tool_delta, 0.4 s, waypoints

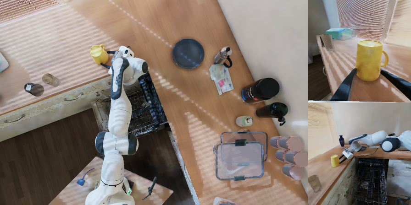R -331 1300 472, -80 49 34, 40 0 92, 78. Camera 1333, 0 99 13, 100 0 0

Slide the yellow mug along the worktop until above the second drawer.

R516470530507499496501
